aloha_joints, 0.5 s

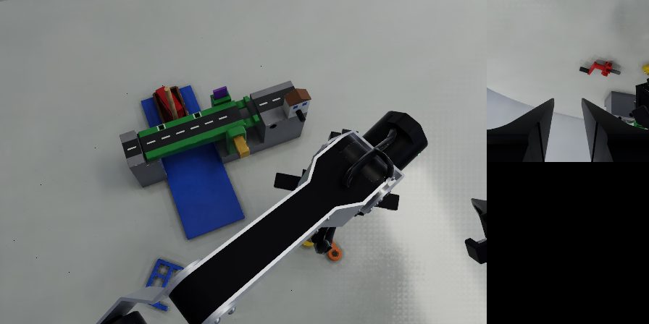R joints -24 38 37 -52 -11 -33, 196 -345 174, 61 -7 -79, -13 97 -20, 34. L joints -61 142 126 -58 -9 -36, 281 -174 70, 27 -16 -95, 43 90 -4, 24. Camera 109 2 636, 41 -9 -91, -22 -98 0
[-1.068, 2.473, 2.193, -1.014, -0.152, -0.624, 0.27, -0.427, 0.660, 0.637, -0.900, -0.191, -0.571, 0.39]

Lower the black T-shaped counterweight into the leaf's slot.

[-0.937, 2.289, 2.052, -1.078, -0.041, -0.715, 0.00, 0.105, 0.483, 0.541, -0.844, 0.162, -0.413, 0.38]
